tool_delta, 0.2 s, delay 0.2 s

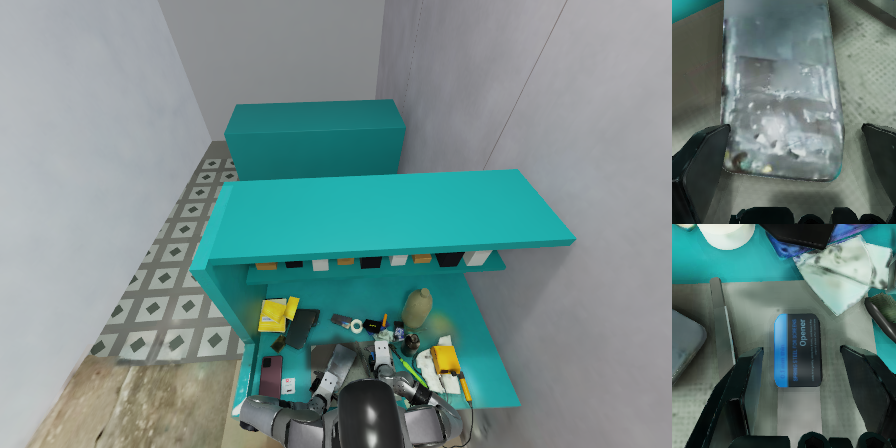R 151 1087 312, -4 78 63, 100 0 6, 48. L -16 1111 231, 38 67 63, 85 0 -52, 80. Camera 1131, 0 74 67, 100 1 0

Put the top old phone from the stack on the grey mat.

R500500500500500500501 L528500473500499500501
